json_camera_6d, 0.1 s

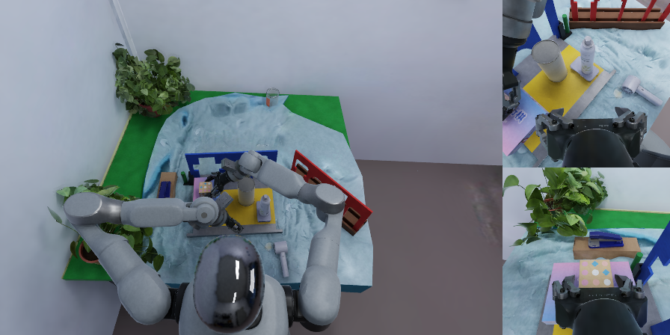R -214 102 1371, -73 40 55, -5 -84 54, 77. L -67 219 1241, 30 26 92, 69 60 -39, 97. Camera 1397, 1 -55 -84
{"right": {"position": [-0.214, 0.102, 1.371], "rotation": [-0.683, -0.367, -0.631, -0.051, -0.838, 0.543], "gripper": 0.077}, "left": {"position": [-0.067, 0.219, 1.241], "rotation": [0.657, -0.754, -0.005, 0.692, 0.605, -0.394], "gripper": 0.097}}

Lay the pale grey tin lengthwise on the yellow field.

{"right": {"position": [-0.214, 0.102, 1.371], "rotation": [-0.683, -0.367, -0.631, -0.051, -0.838, 0.543], "gripper": 0.078}, "left": {"position": [-0.067, 0.218, 1.240], "rotation": [0.660, -0.751, -0.007, 0.689, 0.610, -0.392], "gripper": 0.098}}
